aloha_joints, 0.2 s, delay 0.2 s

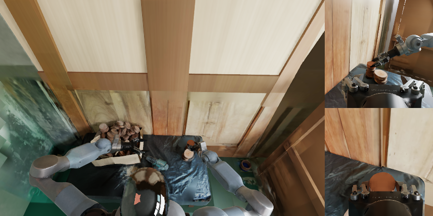R joints -24 33 -25 92 66 -24 9, 628 -248 89, 73 29 -62, 37 -93 0, 61. L joints 139 31 -81 -93 -86 -14 41, 498 77 253, 22 -93 -31, -95 -27 14, 90. Camera -99 -56 1296, 68 3 -74, 4 -100 -1
[2.418, 0.539, -1.408, -1.626, -1.505, -0.239, 0.708, 0.86, -0.416, 0.584, -0.435, 1.603, 1.155, -0.412, 0.157, 0.59]

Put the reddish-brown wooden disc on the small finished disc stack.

[2.418, 0.539, -1.408, -1.626, -1.505, -0.239, 0.708, 0.87, -0.417, 0.584, -0.435, 1.603, 1.155, -0.406, 0.157, 0.48]
